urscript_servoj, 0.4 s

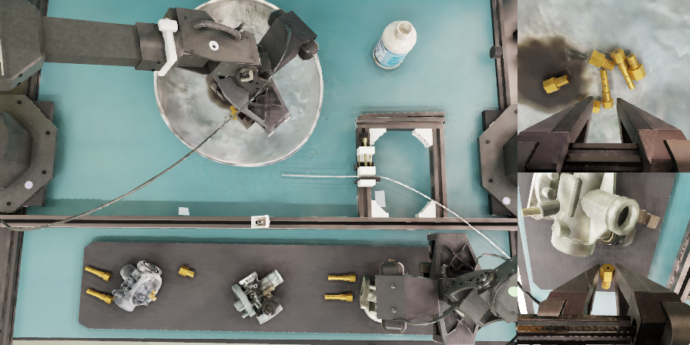R joints 45 -2 39 -3 51 46, -202 -254 51, 1 5 -100, 100 1 1, 12. L joints 12 25 6 -1 58 -31, 87 36 35, 0 -1 -100, -73 -68 1, 23. Camera -164 11 793, 18 1 -98, 2 -100 0
servoj([0.7802, -0.0414, 0.6836, -0.0457, 0.8871, 0.8063]) # right
rq_move(208) # right
servoj([0.2035, 0.4379, 0.1075, -0.0173, 1.0125, -0.5324]) # left
rq_move(169) # left

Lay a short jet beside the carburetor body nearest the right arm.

servoj([0.7776, -0.0098, 0.7046, -0.0495, 0.8334, 0.8101]) # right
rq_move(255) # right
servoj([0.1945, 0.4653, 0.1157, -0.0133, 0.9760, -0.5357]) # left
rq_move(170) # left
